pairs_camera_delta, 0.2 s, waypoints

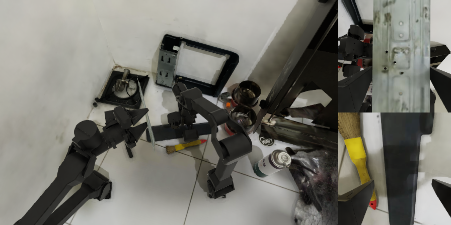R 81 67 891, 2 50 87, -12 -86 50, 85. L -77 19 640, 81 -47 36, 6 -54 -84, 76. Camera 862, -1 -48 -88

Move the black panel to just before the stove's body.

R: position x=-2 y=+10 z=+19 rotation rx=+0.0 ry=-0.4 rz=-0.6 grip=-5 | L: position x=+0 y=+0 z=+0 rotation rx=+0.1 ry=+0.0 rz=+0.0 grip=-11
